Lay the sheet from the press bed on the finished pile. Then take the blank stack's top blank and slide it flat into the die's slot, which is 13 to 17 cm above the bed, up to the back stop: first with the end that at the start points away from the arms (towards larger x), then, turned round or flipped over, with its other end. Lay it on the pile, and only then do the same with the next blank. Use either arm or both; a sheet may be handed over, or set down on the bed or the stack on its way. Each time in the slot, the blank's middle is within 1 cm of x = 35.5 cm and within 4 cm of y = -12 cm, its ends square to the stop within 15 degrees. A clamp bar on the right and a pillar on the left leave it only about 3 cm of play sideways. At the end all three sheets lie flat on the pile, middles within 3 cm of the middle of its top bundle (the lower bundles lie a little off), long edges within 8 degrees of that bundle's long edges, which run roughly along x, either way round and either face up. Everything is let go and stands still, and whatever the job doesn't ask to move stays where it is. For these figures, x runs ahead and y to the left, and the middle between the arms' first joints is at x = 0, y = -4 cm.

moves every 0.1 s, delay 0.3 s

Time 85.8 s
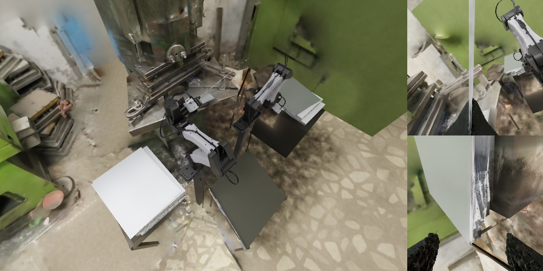C557 R640794516549564559445576464063 L495682423567503574554565447001

L484534519519494522499
L482534521517494519499
L482531521517494518499
L481531522516494518499
L480528523517495518499
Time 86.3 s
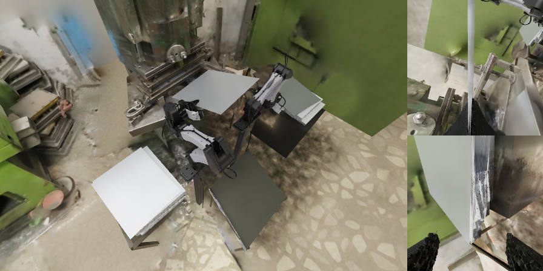C557 R640794516549564559445576464063 L493692426566503575521595477001

L484517518515495516499
L484516517513495514499
L486512516512496513499
L485514517511497511499
L486512516509497508499
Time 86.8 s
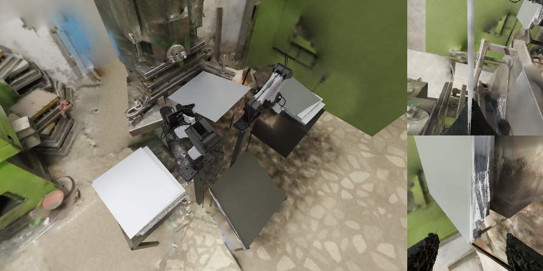C557 R640794516549564559445576464063 L487707432565503576510599487001

L487505514509497508499
L489500512508497508499
L490498511507497508499
L490498512507497507499
L489500512505498505499
